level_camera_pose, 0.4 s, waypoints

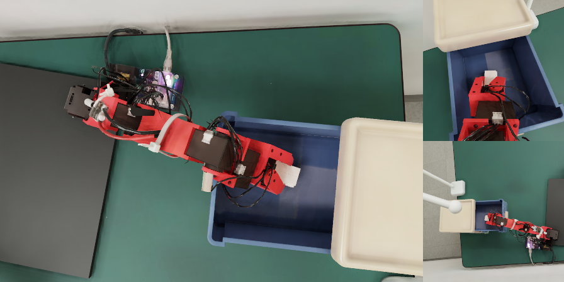R 56 323 -23, 61 76 -20, -33 1 -94, 19. Camera 432, -5 100 4, 100 5 0
R514581244561576480467501406019

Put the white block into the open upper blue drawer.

R514582244559578481467501405029
